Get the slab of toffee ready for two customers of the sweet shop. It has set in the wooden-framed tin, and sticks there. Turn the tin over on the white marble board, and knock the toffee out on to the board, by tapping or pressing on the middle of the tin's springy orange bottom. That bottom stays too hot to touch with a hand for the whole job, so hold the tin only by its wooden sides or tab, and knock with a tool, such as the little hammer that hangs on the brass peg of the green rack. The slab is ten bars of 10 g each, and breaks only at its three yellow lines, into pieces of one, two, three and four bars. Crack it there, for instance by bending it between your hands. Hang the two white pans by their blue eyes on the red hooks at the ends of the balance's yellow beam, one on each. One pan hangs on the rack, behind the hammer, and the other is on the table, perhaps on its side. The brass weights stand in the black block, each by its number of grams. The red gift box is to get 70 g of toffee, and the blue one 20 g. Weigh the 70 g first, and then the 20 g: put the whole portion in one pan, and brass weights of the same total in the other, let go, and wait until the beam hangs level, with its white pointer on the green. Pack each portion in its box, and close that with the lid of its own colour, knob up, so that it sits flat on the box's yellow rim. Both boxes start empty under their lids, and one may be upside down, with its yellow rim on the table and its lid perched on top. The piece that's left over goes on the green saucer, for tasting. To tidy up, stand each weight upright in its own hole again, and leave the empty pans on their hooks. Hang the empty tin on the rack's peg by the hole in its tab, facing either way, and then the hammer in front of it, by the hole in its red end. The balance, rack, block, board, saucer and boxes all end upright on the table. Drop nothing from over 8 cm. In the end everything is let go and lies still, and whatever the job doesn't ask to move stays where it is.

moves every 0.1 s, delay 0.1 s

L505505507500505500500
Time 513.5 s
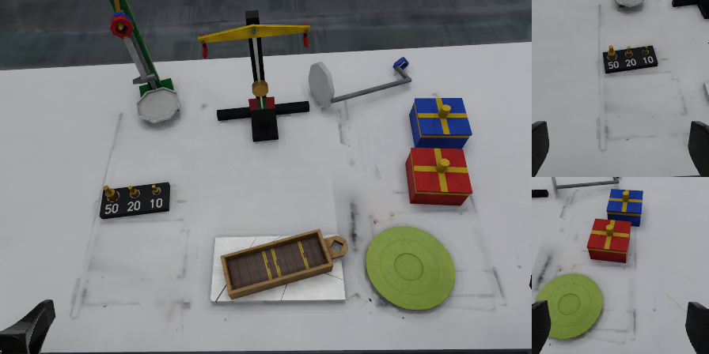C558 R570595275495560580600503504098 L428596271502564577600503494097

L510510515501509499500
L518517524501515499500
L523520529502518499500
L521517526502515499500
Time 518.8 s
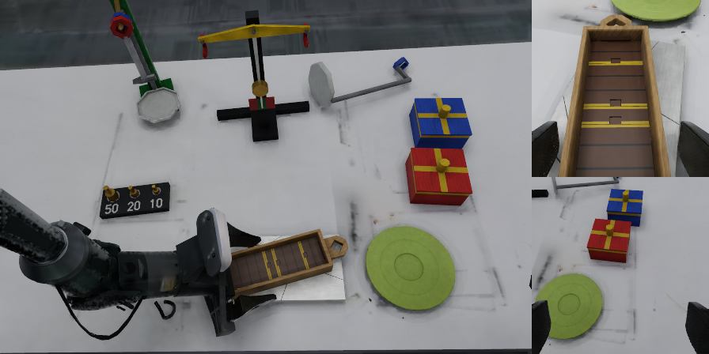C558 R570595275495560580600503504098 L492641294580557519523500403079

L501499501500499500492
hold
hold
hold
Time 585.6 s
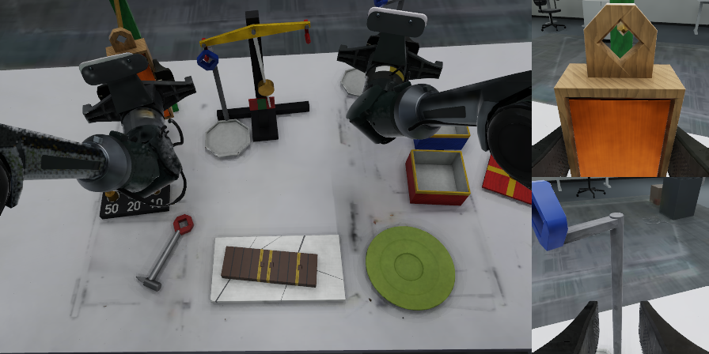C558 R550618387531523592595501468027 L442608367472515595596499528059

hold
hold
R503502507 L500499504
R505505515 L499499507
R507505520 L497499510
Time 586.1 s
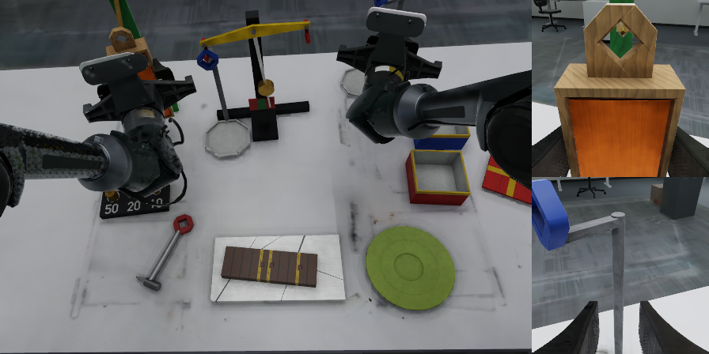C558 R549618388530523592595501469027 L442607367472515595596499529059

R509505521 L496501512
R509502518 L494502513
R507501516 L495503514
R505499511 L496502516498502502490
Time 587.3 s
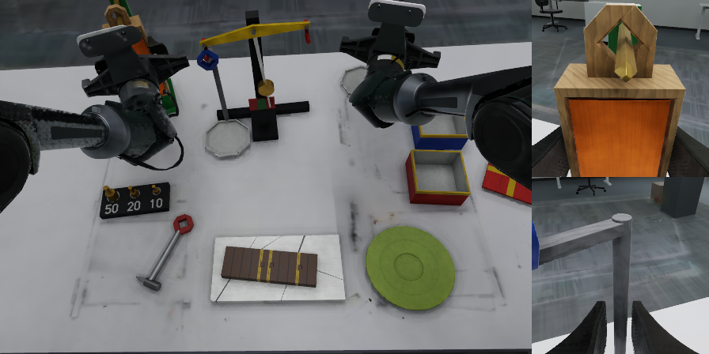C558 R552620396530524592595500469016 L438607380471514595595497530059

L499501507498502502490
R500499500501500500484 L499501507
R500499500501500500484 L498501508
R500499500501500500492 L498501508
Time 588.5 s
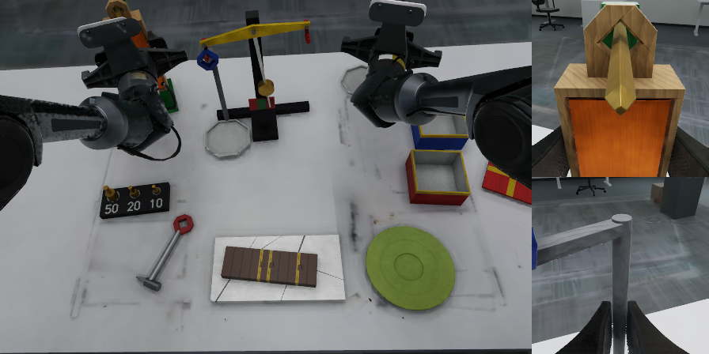C558 R552620396530524592595500469009 L437607384472515595596498528059

L499499502
R499491499 L499502502
R499482499 L500505501
R493480494500492501492 L500505500
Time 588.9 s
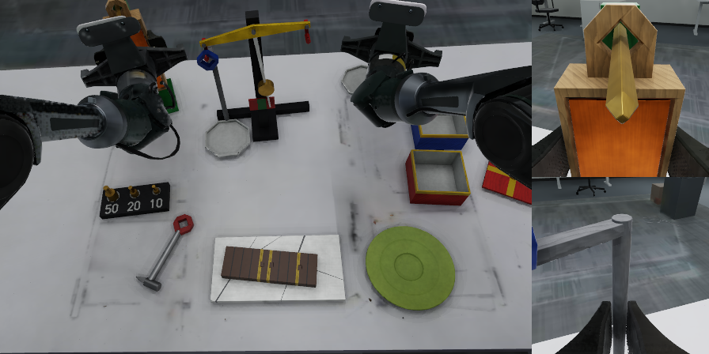C558 R552620396530524592595500469009 L437607385473516595596499528059

R488482488500485501492 L500503500
R482488482500480502492 L500500500501499500518
R477491480500477502492 L500500500501499500518
R474494479499477502492 L500500499501499500513
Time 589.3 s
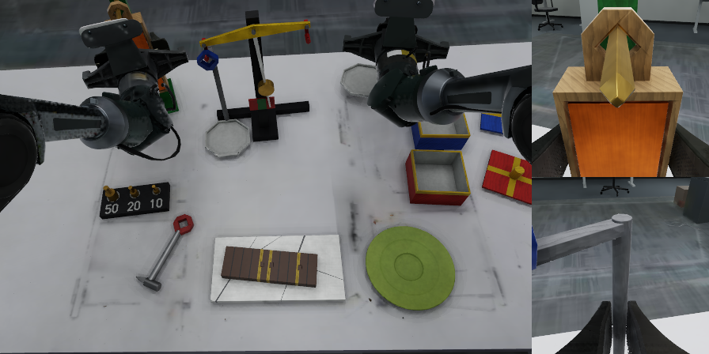C558 R549615392516524596599499484009 L437608385473516595596499528069

R473496478499477502492 L499502498
R473499477499478502492 L502503491
R473500476500478502492 L505504483
R472501476500478501492 L507505477
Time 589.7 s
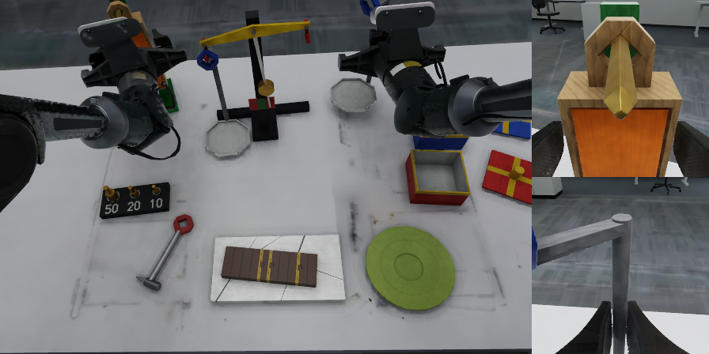C558 R541615385490526596600501510009 L437608384472514595596500528076

R472500475500477501492 L509503474
R471498476501477502492 L505505472494504498500
R471496476501478502492 L502510469487508497500
R471496477501477502492 L500516467481512497500
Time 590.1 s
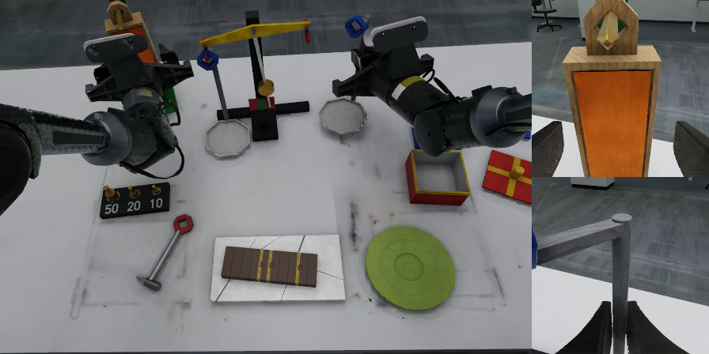C558 R532617376466528590594502535009 L440609377475518595597501525076

R471496477501477502492 L501521466478514498500
R470496478501477503492 L501523463477514498500
R469496478500477503492 L502524461476514498500
R468497480500477502492 L503524459476514499460
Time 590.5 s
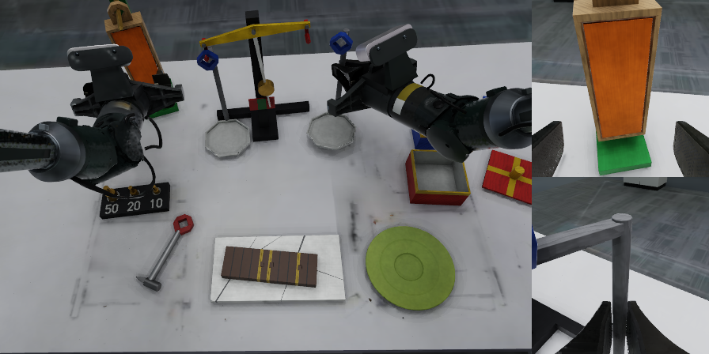C558 R523617369444528578582503558009 L440614366489538592599502511076

R467498483500477502492 L503525457476513499460
R467499488500479502492 L504525455476513500471
R467500492499482502492 L504525453475512500490
R477499496499489502492 L504524452475512501500
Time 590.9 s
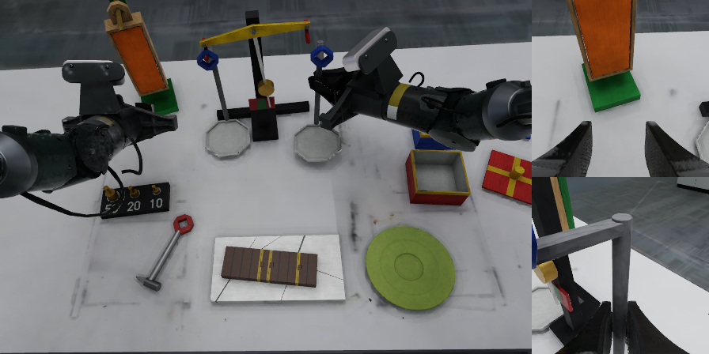C558 R513617364426528561565503576009 L441620354502560580600503496035

R487498498500495502492 L504523451474511501500
R493498499500498502492 L505522449474510502500
R495497500 L506521448474510503500
R495497500 L506520448474509504500
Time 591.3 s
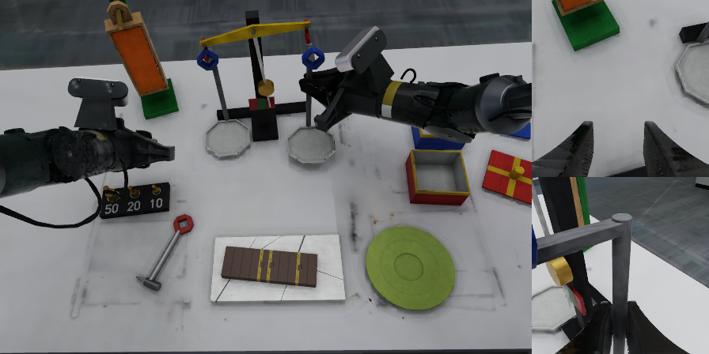C558 R510618363423529557560504580009 L443625340510578562599501483034

R495497500 L506519447474509505500
R496498500 L507517448474508506500
R498499500 L510515449474508506500
L510512451475508507500
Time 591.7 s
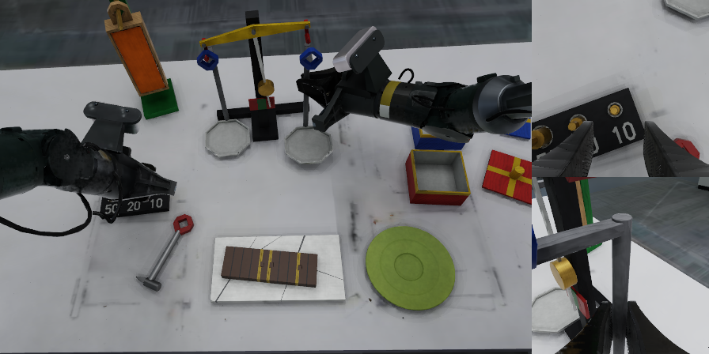C558 R508617363422528556559504581009 L445631325510592537596500473034

L509509454476507507500
L506506467483504505500
L505506470484504505500
L505507472485504505500
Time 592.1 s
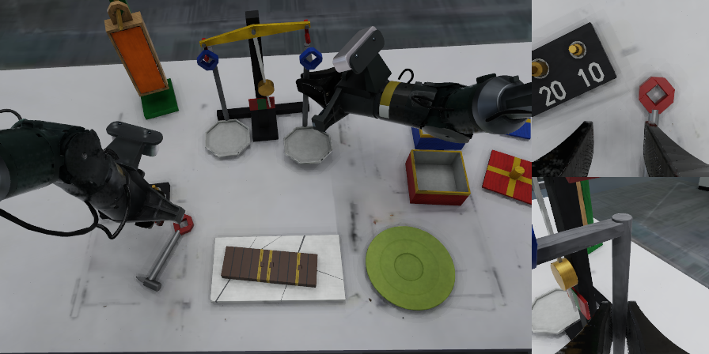C558 R508617363422528556559505581009 L448633313506598516594500466034

L505508472484504506500
L503506476487503505500
L501505480488502504500
L501504482490502504500
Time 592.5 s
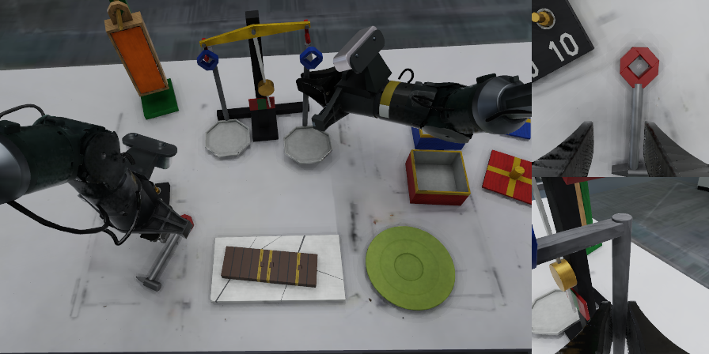C558 R508617363422527556559505580009 L450635307502600504592499462034

L501504483490501504500
L501504483490501504500
L501504484491501503500
L501504484491502503500
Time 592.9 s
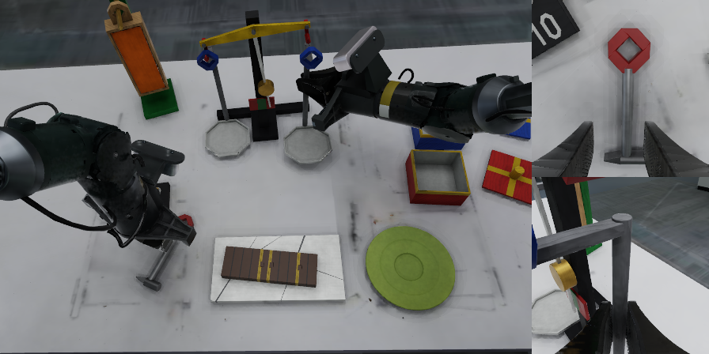C558 R508617363422527556559505580009 L451636304499600496592499460034

L500503485492502503500
L500502488493501503500
L499501491495500502500
L499501493496500502500
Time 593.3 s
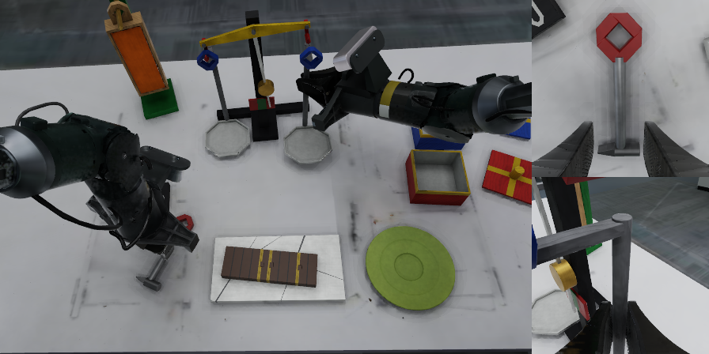C558 R508617363422527556559505580009 L451636301497600492591499459034

L498501493497500501500
L498501493497500501500
L498501494497500501500
L499501495
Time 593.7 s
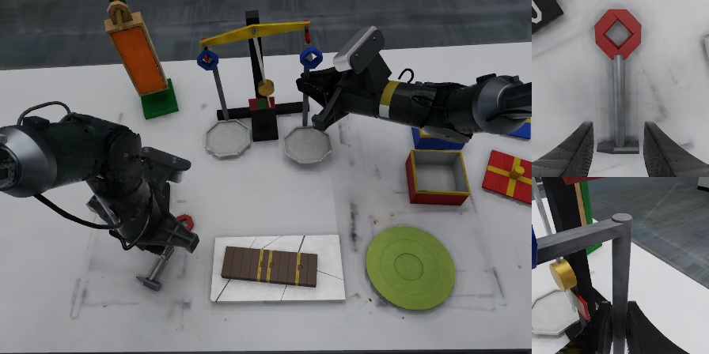C558 R508617363422527556559505580009 L451636301497599490591499459034

L499501496
L500500498
hold
hold
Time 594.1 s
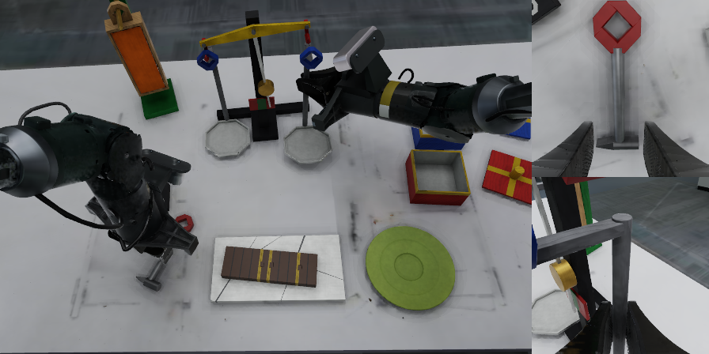C558 R508617363422527556559505580009 L451637300496599489591499459034

R499495502 L500507499
R498491503501500500492 L499513499
R499491507 L499518498
R501494510 L499521498500499500500
R501497512 L499519499
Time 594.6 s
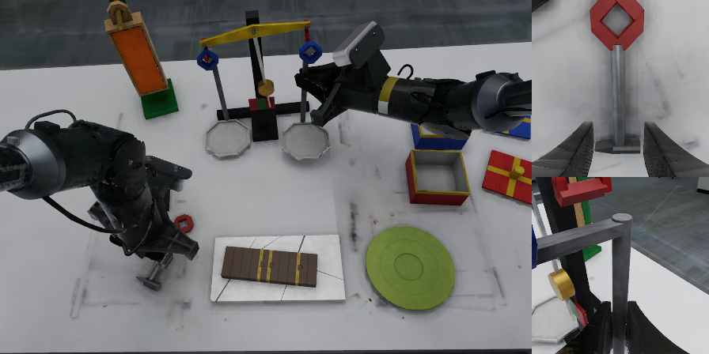C558 R508615364421526556559505580009 L450640299495599487591499459034

R502501513 L500517500
R502504513 L500511500
R503504513499501497492 L501506500
R504504513499502497492 L501503500501500500483
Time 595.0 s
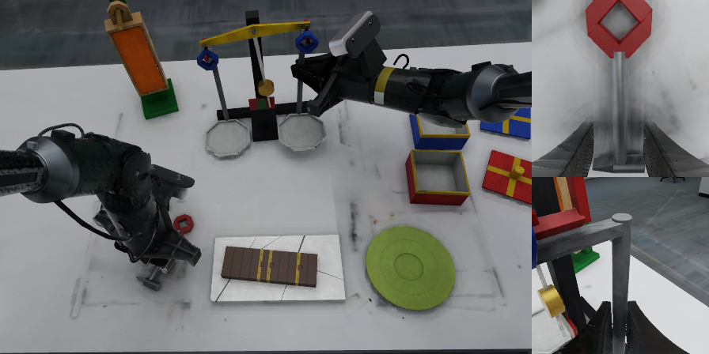C558 R506614368421525556558505581009 L450644299495599487591499459034

R505503514 L501503500501500500483
R505503512 L500502500500499500491
R505504510 L500502501
R506505507 L500502500500500500482
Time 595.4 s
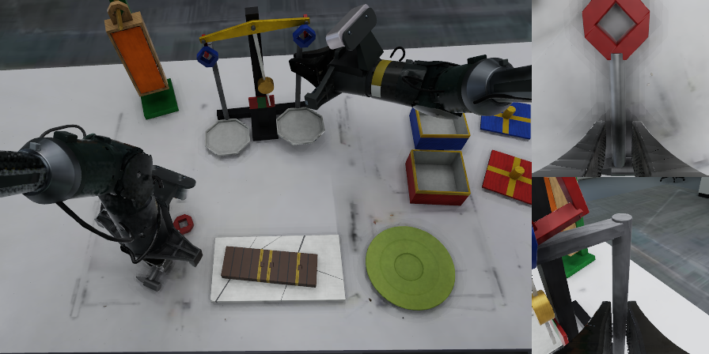C558 R506613371421525556558504581009 L450645298495599487591499459018

R506506506 L500501501501500500482
R507509505 L500500501501500500491
R507511504 L500500500500500500491
R507514503 L499491500500499500491
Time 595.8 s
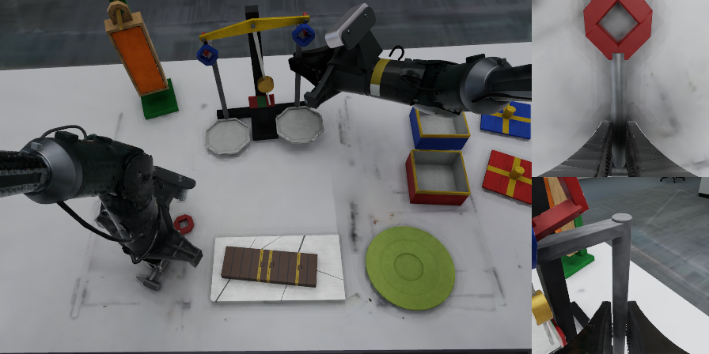C558 R506614371421525556558505581009 L450645298495599486591499459010

R507514503 L499482501
R505511500501501499492 L497476509507498497491
R504508497 L495472517514497494491
R503505497 L494472525519496492491
